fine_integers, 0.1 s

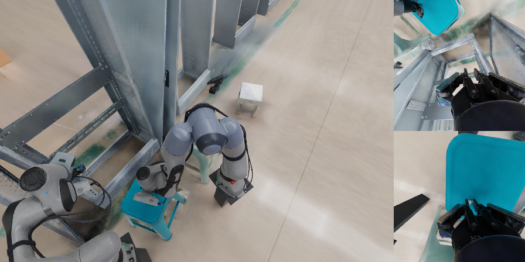R 182 56 13, 2 2 -100, 74 67 3, 20. L 344 309 373, 45 1 -89, 2 100 2, 26. Camera -227 20 1208, 44 -31 -84, -58 -82 0
18203,5569,1309,12708,28617,429,1996,34400,30871,37297,341,26769,178,2647

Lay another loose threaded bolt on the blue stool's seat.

18233,5255,2914,12702,28632,426,1949,34401,30873,37300,336,26770,171,2642
